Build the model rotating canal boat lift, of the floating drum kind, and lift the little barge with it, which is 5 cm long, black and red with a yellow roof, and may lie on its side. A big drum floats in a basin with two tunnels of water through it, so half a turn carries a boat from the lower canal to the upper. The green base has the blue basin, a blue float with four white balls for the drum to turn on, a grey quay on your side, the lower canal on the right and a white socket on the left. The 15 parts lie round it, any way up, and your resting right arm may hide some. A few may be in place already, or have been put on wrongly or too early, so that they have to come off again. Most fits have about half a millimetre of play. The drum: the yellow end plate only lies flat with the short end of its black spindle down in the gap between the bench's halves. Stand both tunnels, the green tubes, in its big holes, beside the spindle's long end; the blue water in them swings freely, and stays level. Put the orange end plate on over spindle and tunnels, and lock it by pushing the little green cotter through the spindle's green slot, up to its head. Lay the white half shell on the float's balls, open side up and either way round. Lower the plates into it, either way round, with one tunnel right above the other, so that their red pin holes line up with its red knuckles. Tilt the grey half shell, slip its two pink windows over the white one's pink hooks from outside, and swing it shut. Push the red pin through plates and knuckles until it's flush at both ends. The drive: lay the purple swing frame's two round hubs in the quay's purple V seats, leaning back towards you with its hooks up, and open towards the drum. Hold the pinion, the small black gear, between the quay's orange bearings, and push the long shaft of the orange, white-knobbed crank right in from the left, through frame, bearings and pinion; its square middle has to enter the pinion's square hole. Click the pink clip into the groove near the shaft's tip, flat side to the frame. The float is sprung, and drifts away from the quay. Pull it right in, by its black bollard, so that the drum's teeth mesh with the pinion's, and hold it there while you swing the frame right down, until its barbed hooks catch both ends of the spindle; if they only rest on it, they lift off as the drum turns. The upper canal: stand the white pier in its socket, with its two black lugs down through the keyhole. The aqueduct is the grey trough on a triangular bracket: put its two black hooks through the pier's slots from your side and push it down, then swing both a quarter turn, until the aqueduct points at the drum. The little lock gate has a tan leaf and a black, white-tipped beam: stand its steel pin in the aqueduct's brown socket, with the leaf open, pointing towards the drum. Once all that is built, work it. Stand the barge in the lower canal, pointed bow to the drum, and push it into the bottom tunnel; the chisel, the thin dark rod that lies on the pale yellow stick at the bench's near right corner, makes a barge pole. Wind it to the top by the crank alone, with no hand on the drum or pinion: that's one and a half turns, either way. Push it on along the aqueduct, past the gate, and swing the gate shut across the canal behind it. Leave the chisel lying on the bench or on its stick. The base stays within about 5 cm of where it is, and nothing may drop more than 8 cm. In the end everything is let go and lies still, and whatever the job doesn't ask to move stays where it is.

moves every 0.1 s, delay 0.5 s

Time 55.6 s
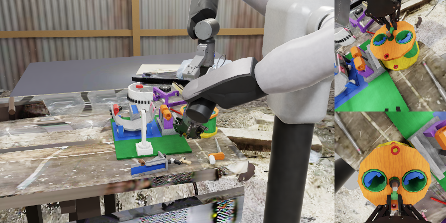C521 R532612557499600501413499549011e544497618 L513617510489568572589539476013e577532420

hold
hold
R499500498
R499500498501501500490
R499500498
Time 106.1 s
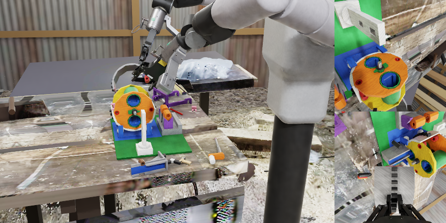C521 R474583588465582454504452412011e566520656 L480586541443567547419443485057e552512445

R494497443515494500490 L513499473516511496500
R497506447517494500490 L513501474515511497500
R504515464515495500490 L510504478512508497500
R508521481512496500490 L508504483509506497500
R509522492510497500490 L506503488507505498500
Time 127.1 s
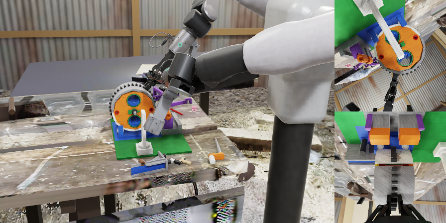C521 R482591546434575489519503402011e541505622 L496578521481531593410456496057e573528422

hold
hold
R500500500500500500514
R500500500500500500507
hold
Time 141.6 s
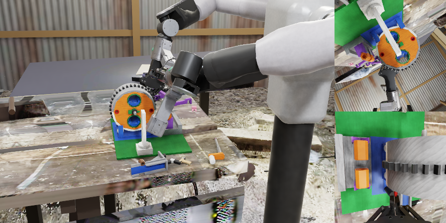C521 R482609563471592474408466481000e547530643 L498575513481531593410456496057e579529420

R501500496
R500498504
R500497509
R499497512e507503509
R499497510e506504507
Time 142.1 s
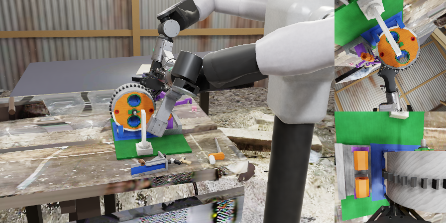C521 R483609559471592474408466481000e545530641 L498575513481531593410456496057e579529420

R500498507
R500498506
R500498506
R499498506
R500498506
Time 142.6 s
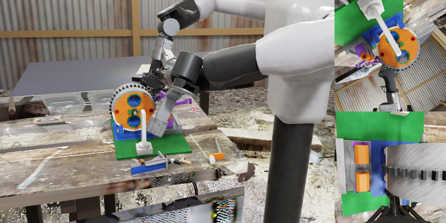C521 R482608562471592474408466481000e547530643 L498575513481531593410456496057e579529420

R500499503
hold
hold
hold
R507499521506497498514 L499493500499493497494
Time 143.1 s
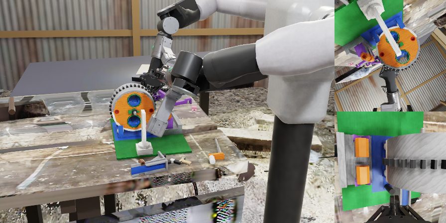C521 R482607565471592473408466481000e548531645 L498575513481531593410456496057e579528420

R513498543513495496514 L499487500498485494494
R513493553515496496526 L502481501498483494486
R513490552515496496517 L503479501498484494489
R513491552515496496510 L503478501498483494484
R513492553515496496500 L503477501498483495489
R511496542512496497500 L504478501498484495484
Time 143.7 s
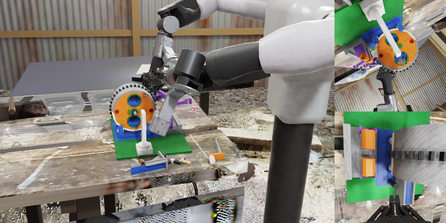C521 R484607571474594478408470476006e550529646 L497574512475533591409459490054e581528419

R507499530509497498500 L503478501498483494489
R506501523508498497500 L502480501497483494493
R506502521508498497500e501486497 L501482502497484495500
R503507518508497498500e496484492 L500486503497484495500
R500510516509497498500 L499490505497484494500
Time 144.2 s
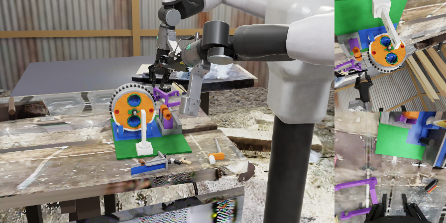C521 R492604597483598503409485462027e556523651 L497565511452541577413470462032e593527415

R500510512508498498500 L499494506497488496500e482494505
R500509510507498498500 L498497505497491497500e483496505
R501507507505499498500 L499502504499493497500
R501506504503499499500e495492493 L499502504498495498500
R500503502e498491495 L500502503499497498500
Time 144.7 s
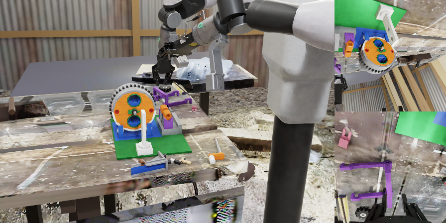C521 R494607608487598517410496456027e557518650 L496558511435551557427478436023e593525416

R499499502 L500500503499498499500
hold
hold
hold
hold
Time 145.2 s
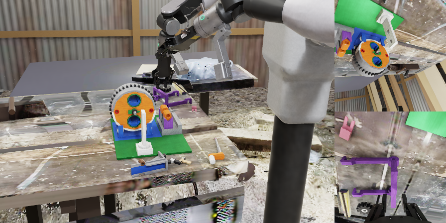C521 R495610612489596525411502454027e554516647 L495557512430556545436480426023e587522418

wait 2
R500507501
R499512503
R500513504
R499510504
R499509503
R499508503
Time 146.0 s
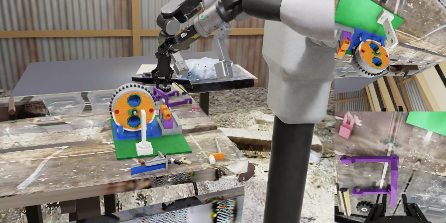C521 R494610612489596525411502454027e554515646 L495557512430557543437480425023e585521418

R500508502
R500507502
R500505502
R499504502500500500485
R499504502500500500485
